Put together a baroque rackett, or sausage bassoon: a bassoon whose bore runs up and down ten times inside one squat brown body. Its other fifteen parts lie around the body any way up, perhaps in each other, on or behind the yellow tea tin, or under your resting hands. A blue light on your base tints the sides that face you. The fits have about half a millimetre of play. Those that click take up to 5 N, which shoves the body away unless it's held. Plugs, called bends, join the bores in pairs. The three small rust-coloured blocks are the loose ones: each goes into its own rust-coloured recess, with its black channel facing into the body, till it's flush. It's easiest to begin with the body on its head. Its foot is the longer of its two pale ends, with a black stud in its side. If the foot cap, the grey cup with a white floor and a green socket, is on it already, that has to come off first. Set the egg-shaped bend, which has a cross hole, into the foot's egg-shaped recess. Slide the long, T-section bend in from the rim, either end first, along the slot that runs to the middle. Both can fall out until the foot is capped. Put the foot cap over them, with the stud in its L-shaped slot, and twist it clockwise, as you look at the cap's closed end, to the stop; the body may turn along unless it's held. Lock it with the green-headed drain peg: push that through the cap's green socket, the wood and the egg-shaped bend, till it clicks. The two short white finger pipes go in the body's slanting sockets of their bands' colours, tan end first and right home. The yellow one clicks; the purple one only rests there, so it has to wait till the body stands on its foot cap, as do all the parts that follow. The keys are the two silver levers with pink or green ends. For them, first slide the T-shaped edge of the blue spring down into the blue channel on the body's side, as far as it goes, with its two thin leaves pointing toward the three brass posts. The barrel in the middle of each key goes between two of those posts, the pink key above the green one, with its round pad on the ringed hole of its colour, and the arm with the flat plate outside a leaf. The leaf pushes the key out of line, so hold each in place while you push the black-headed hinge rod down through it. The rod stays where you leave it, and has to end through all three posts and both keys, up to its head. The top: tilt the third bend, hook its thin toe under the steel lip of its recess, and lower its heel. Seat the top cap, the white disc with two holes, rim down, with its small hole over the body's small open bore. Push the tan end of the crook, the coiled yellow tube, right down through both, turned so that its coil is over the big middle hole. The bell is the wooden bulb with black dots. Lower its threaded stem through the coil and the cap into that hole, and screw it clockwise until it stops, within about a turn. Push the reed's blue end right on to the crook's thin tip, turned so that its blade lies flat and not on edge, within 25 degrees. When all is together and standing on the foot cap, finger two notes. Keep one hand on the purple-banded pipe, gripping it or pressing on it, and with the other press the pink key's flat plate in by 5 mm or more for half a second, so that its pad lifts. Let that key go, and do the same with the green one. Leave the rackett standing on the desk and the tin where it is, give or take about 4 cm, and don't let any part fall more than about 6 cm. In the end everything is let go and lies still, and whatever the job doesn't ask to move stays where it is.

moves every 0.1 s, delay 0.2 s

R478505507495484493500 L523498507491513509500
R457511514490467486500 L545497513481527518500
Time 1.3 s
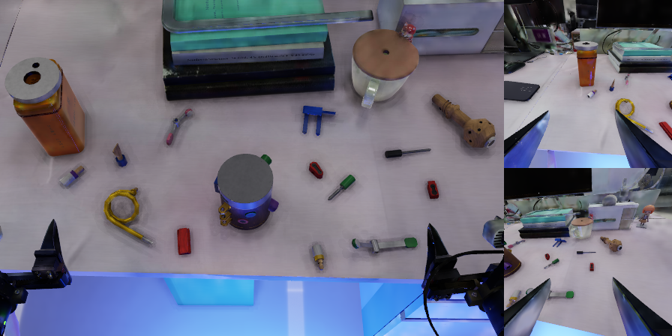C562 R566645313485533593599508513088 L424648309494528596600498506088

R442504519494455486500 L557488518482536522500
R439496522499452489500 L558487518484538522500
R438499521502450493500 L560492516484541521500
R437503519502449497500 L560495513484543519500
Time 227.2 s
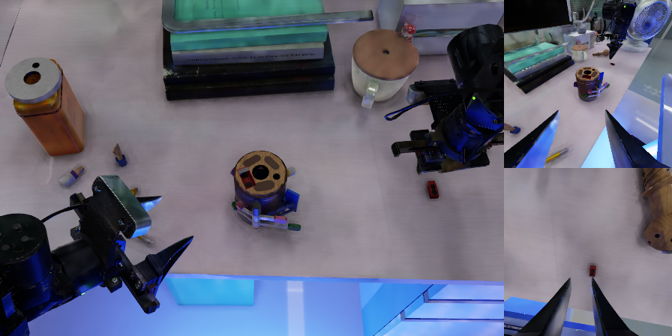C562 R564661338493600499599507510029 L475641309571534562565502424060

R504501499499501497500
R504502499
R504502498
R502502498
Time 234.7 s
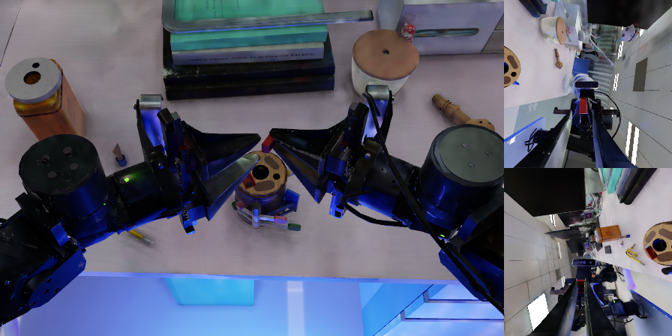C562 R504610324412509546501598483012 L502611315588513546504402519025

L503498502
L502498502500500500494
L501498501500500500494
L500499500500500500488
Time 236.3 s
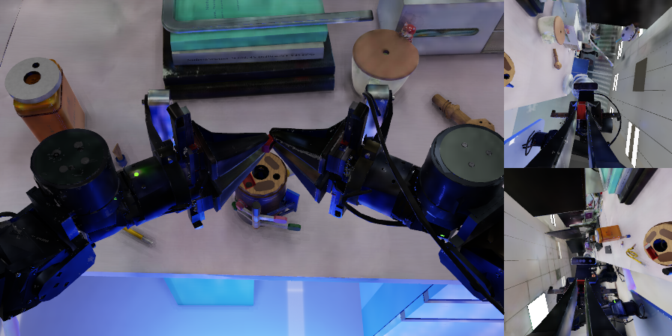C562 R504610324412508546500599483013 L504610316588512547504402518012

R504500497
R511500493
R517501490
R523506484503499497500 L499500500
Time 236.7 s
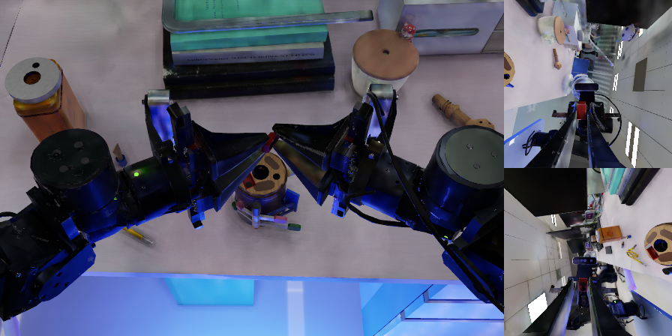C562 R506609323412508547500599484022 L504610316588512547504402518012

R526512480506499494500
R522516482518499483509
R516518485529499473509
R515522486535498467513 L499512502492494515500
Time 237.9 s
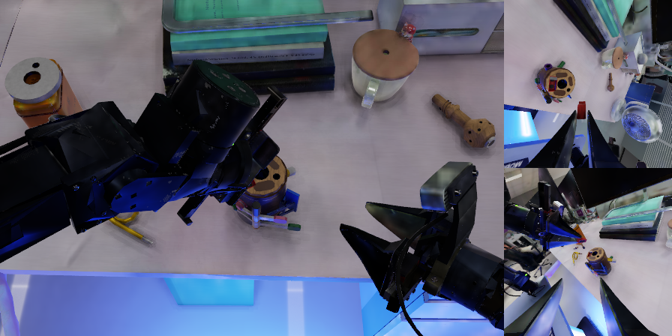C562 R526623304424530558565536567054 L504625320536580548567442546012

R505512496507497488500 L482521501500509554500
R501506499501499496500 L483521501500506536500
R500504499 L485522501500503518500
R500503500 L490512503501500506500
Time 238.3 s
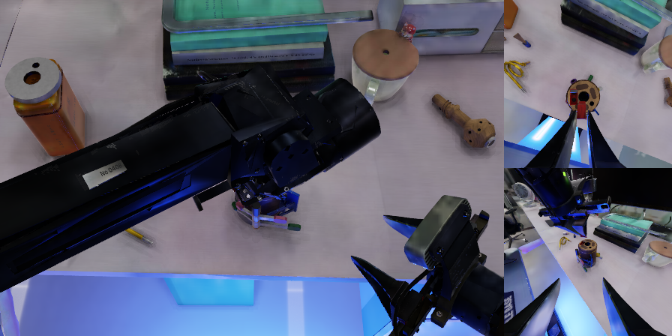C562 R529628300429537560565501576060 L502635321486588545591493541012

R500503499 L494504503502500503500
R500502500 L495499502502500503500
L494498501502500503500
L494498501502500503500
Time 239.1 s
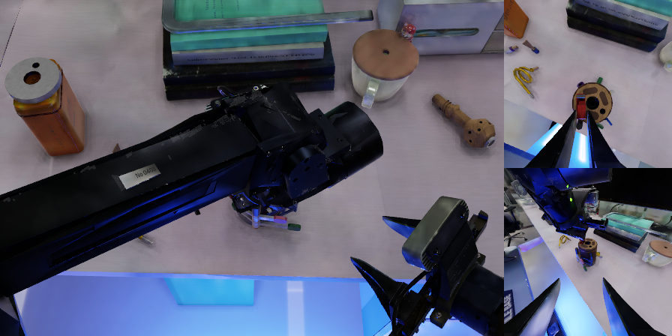C562 R529629300429537560565501576060 L499640322479586546592501540012

hold
hold
hold
hold
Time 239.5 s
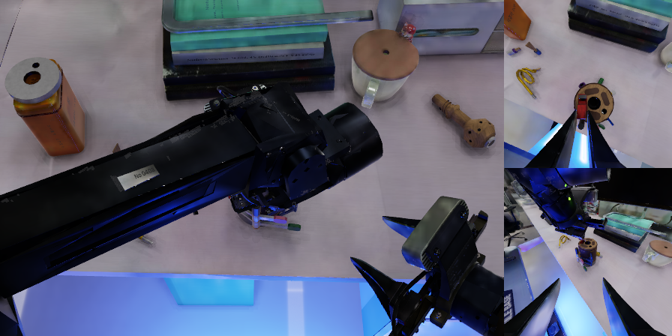C562 R529629300429538560565501576060 L498639321478586546592502540012

L500501500
L500502500499500499500
L501503500
L502503500498500498500
L502503500498500498500
L501502500
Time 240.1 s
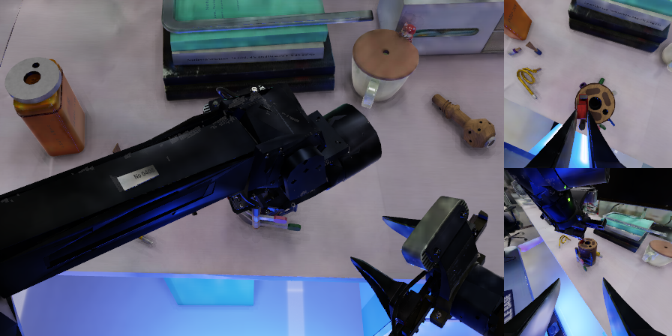C562 R529629300429538560565501576060 L498640321478586546592502540012

L502502500
L502502500
L502501500
hold
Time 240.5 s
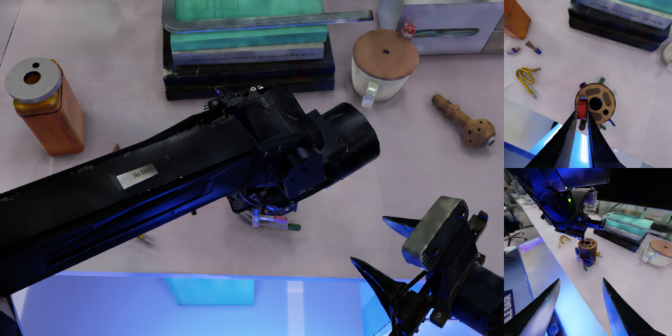C562 R529629300429538560565501576060 L498640321478587545592502540012

hold
hold
hold
L501500500
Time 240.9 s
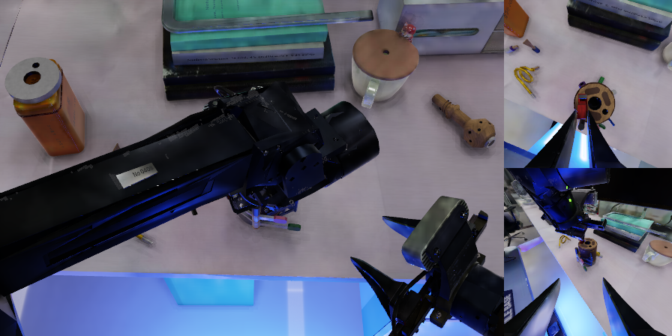C562 R529629300429538560565501576060 L498640321479587544592501540012

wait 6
L500501500
L500502500
L500503501
L499504500
L499504500
L498504501
L498504501
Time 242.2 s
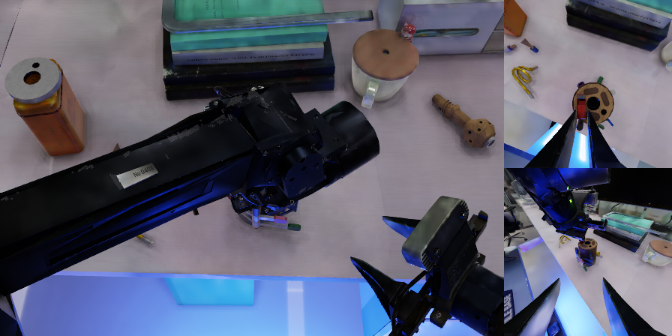C562 R529629300429538560565501576060 L499641321480587545592501540012

L498504501
L499503500
L499502500
hold
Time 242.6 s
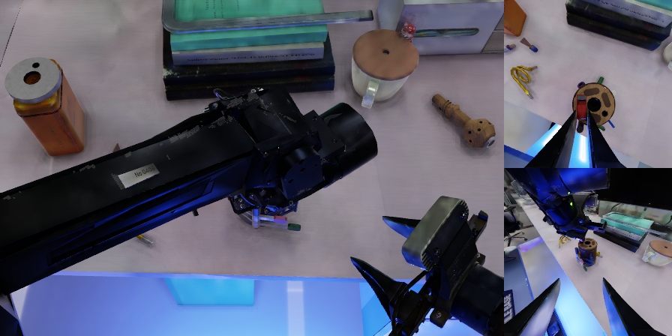C562 R529629300429538560565501576060 L499642322480587545592501540012

hold
hold
hold
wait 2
L499500501501500500500
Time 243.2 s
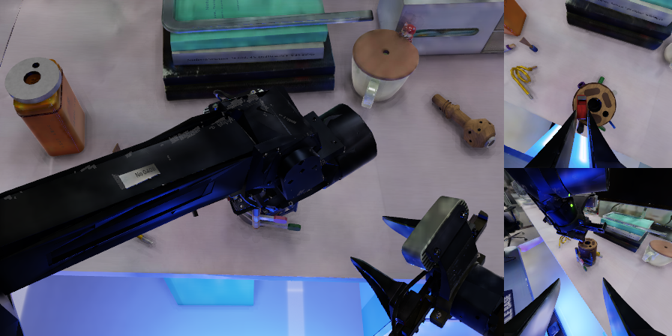C562 R529629300429538560565501576060 L498642322479587544592501540012

L499500501502500501500
L499500501504500501500
L499499502505499502500
L499499502504499502500
L498500502504499501500
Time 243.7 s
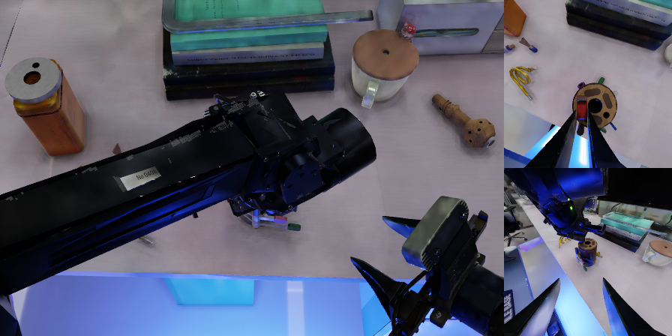C562 R529629300429538560565501576060 L498643322479586546592501540012

L499501502504500501500
L499500502504500502500
L499499502503499501500
hold
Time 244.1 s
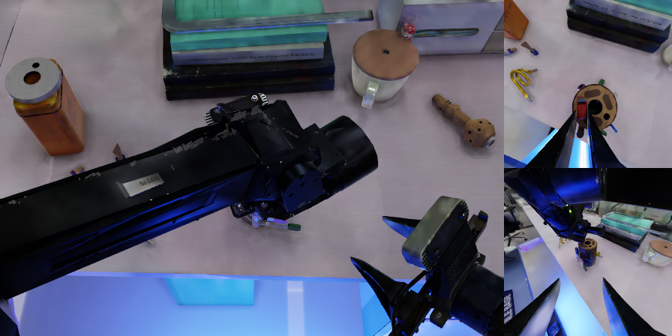C562 R529629300429538560565501576060 L498643322478584549592501540012

hold
hold
hold
hold
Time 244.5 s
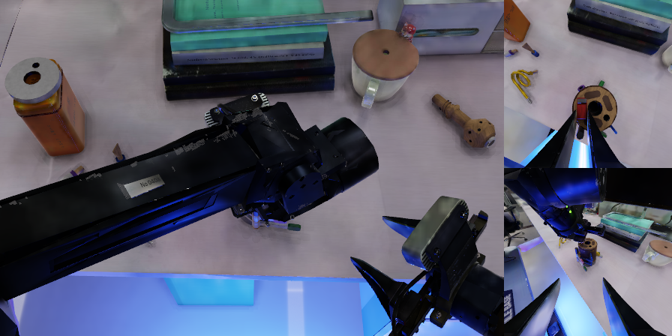C562 R529629300429538560565501576060 L498643323477583550592501540012

hold
L500500500500500501514
L500500500500500500508
hold
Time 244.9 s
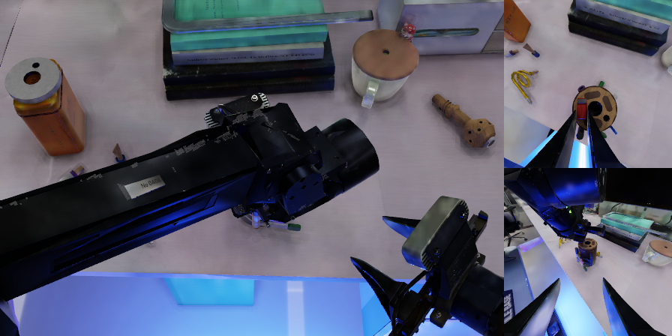C562 R529629300430538560565501576060 L498643323477583551591501540013

hold
hold
hold
hold
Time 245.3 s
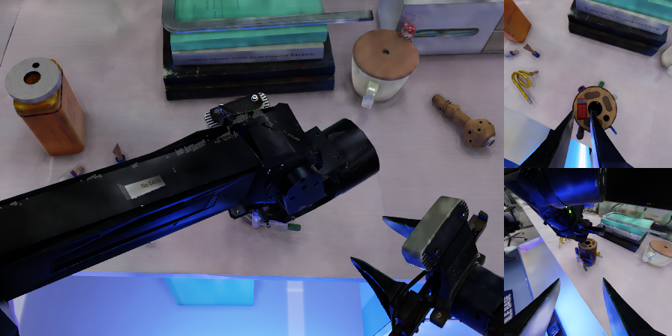C562 R529629300430538560565501576060 L498643323477583551591501540020

L501496497
L502491494
L502488491
L502487491
L501491494
L500494498
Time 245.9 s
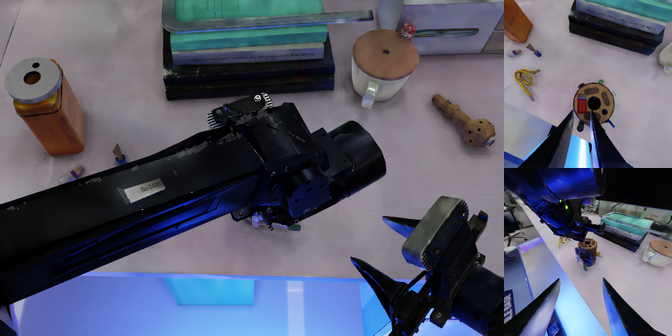C562 R529629300430538560565501576060 L499640321477583551592501540020

L499497499
L499498500
L499498500
L500498500
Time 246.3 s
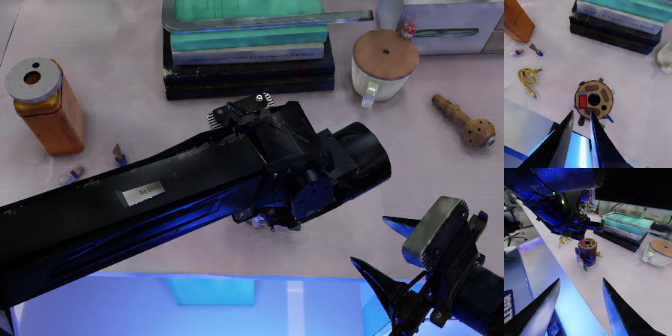C562 R529629300430538560565501576060 L499639320477583551591501540020

L500498500
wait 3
L485494506499500500507
L469489511497499499507
L454489520495498498514
L449493524493499497511
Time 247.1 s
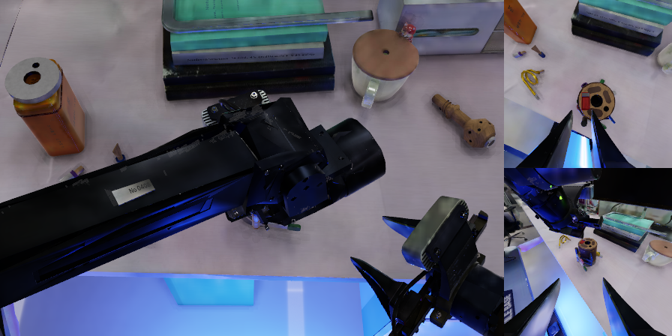C562 R529629300430538560565501576060 L495637321476583550591501541024

L447496526492500497516
L447496527492501497511
L448496526492502497516
L448496526492502497511
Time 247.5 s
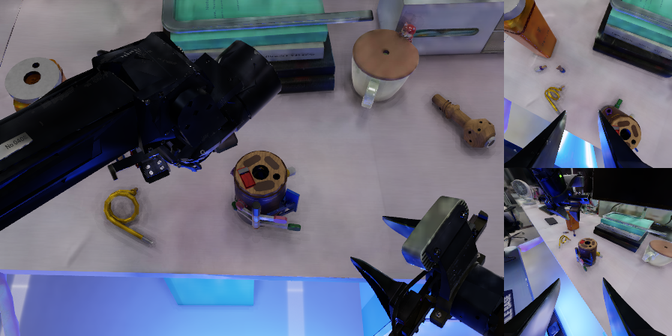C562 R529629300430538560565501576060 L474632331477587543589501546043

L449495526492502497516
L448494526492502496512
L448495526492501497517
L448497526491502497511
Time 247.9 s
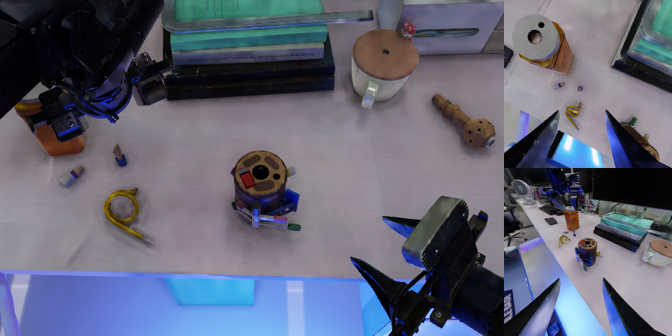C562 R529629300430538560565501576060 L452629341480592535588501548063

L448497525491502497516
L448497525491502496511
L470501514494502497506
L493504503496503498500
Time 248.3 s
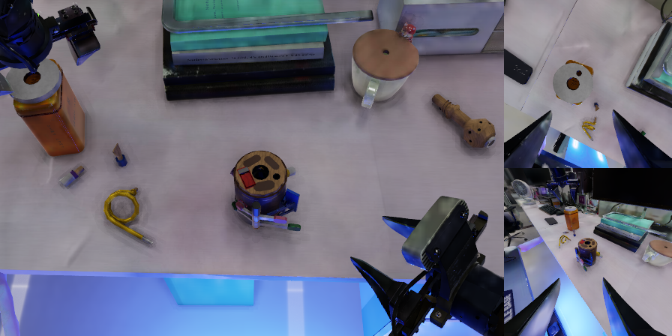C562 R529629300430538560565501576060 L430625352482595526586502551084

L507503500498504498500
L505503501
L503504501
L503504502
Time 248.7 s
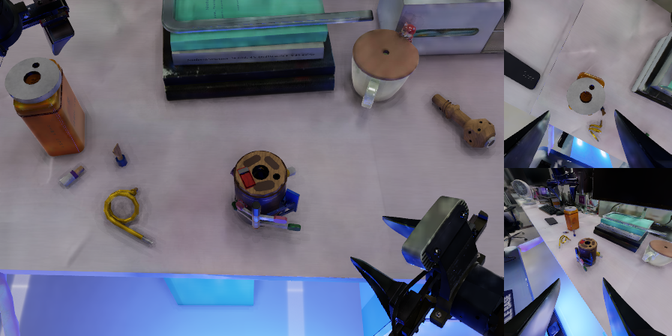C562 R529629300430538560565501576060 L424625354483596523587503549087

L502504501
L501502501
hold
hold
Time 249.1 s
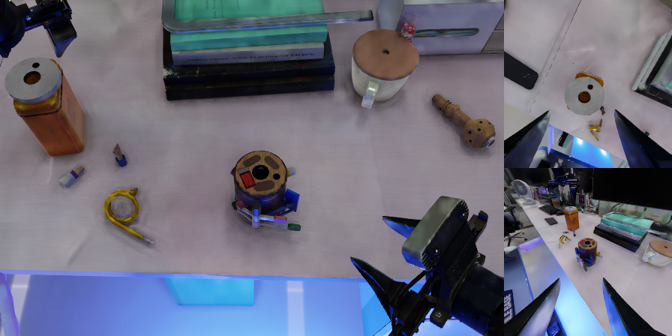C562 R529629300430538560565501576060 L425626354485596522587503548087

hold
L499509505
L498517508
L498520508
L498518507
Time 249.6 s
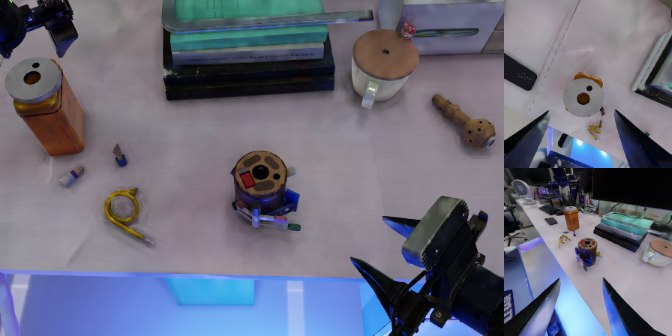C562 R529629300430538560565501576060 L425626355485596522588503548087

L498513506
L499510504
L499507502
L500504502
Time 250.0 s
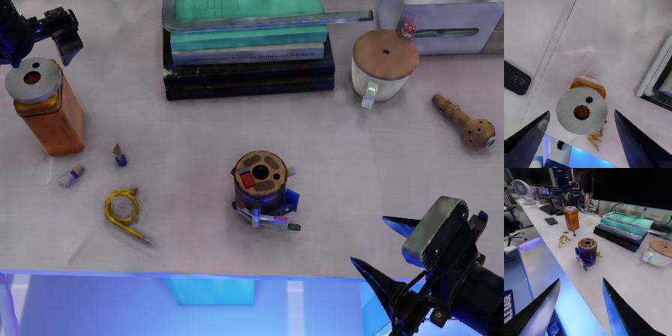C562 R529629300430538560565501576060 L424634357485596522587503548087

L500501501501501500494
L500501500500501500494
L500500500500500500487
L500498500500500500487
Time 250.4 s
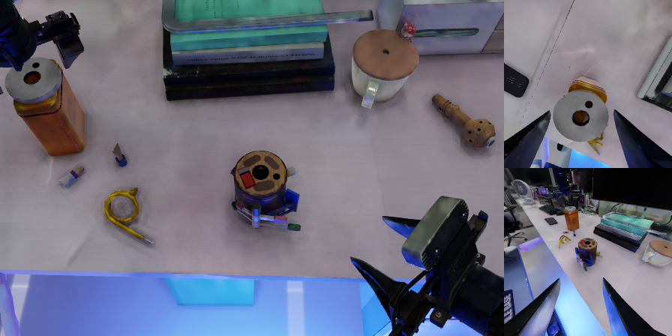C562 R529629300430538560565501576060 L424636358485596522588503548083

L500498500500500500487
L500500499500500500487
L500501499500500500494
L500500500500500500494
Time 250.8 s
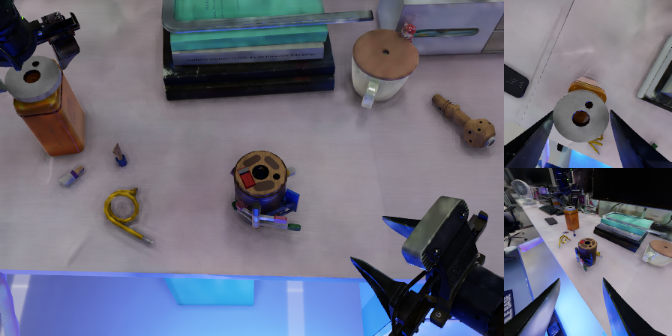C562 R529629300430538560565501576060 L424635358485596523588502548074

L500499500500500500494
L500499500500500500504
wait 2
L501489499
L502479498
L516482492498512502500
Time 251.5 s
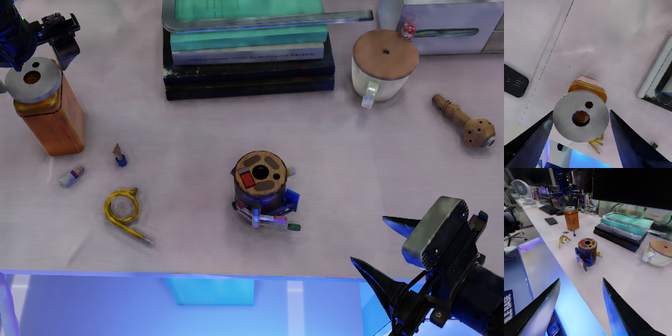C562 R529629300430538560565501576060 L424635358485596522588502548074

L530492486495523505500
L546498480494537508500
L552499477495544509500
L555501476495548509500
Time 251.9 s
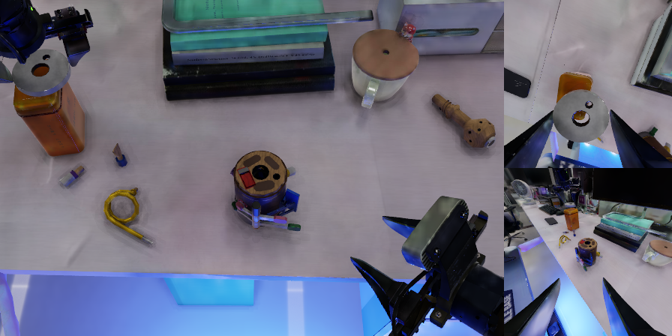C562 R529629300430538560565501576060 L431629355487597523595506530074

L554504477495548509500
L557507476497545504500
L561509475497542499500
L565510476498540495500
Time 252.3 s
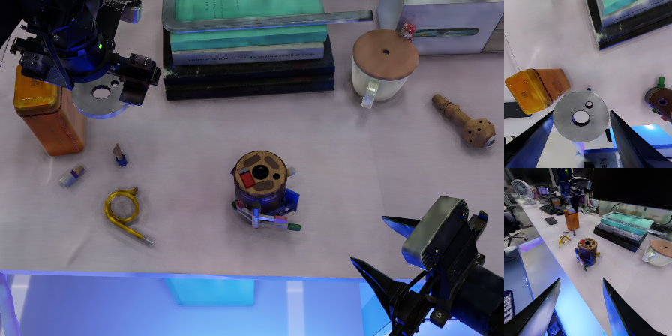C562 R529629300430538560565501576060 L452630346491597523594515471074

L566512476499540494500
L566512475499540493500
L566512476499540493500
L561514478499539493500
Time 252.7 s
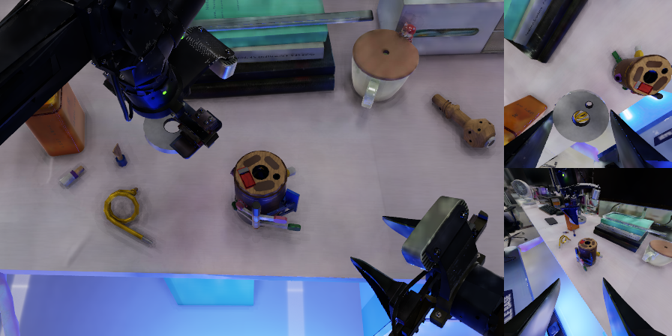C562 R529629300430538560565501576060 L475634337507598520568509427074

L556514479500539493500
L539512487501525495500
L525512493500511497500
L511508498
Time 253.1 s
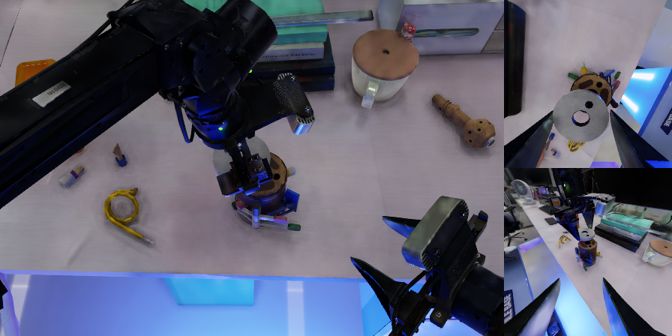C562 R529629300430538560565501576060 L496640330522597511528504404074

L504504499
L503502499
L503502499
L503502499
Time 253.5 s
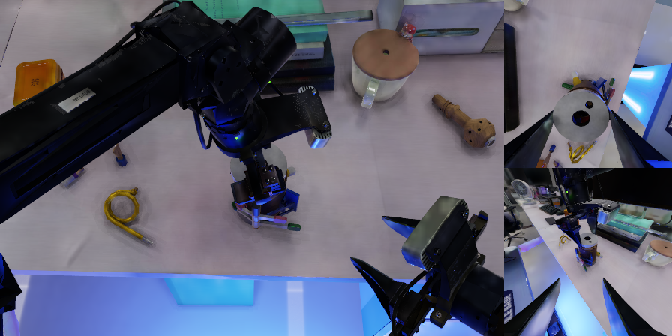C562 R529629300430538560565501576060 L500642329524597510522504403074

L502501499
L502501499
L501501499
hold
hold
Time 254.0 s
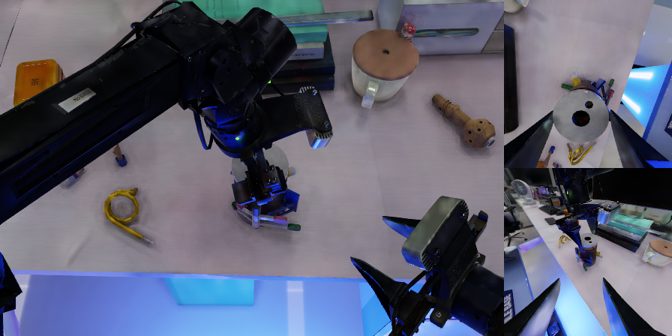C562 R529629300430538560565501576060 L501642329525596509522504403074

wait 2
L500501500
L500503500
L500504500
L500503500
hold
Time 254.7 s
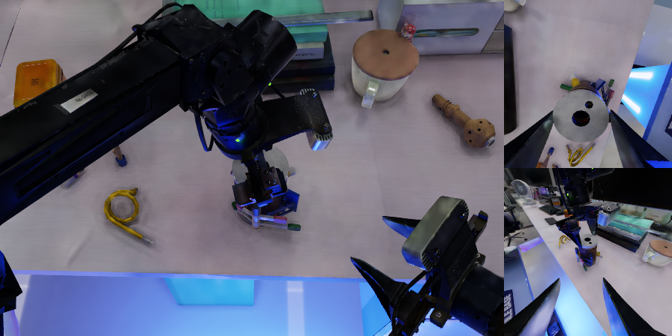C562 R529629300430538560565501576060 L501643329525597509522503403074

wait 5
L500500500
L500501500
L500502500
L500502501
